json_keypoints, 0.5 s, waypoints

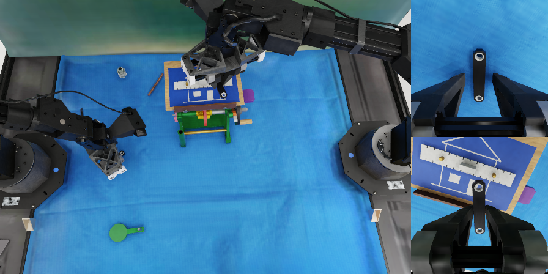R 119 -35 253, 6 5 -100, 35 -93 -3, 14. L 33 252 13, 1 1 -100, -86 -50 -2, 32. Camera -207 3 771, 36 -1 -93, -3 -100 0
{"right": {"points": [111.3, -41.8, 372.2, 113.0, -19.5, 253.2, 124.9, -50.9, 252.2]}, "left": {"points": [30.9, 250.7, 132.6, 10.0, 238.8, 12.1, 55.1, 265.1, 13.0]}}

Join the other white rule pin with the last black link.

{"right": {"points": [160.7, -39.8, 348.4, 162.4, -28.1, 228.5, 165.4, -48.2, 228.3]}, "left": {"points": [30.9, 250.8, 132.6, 9.9, 238.8, 12.1, 55.2, 265.1, 13.0]}}
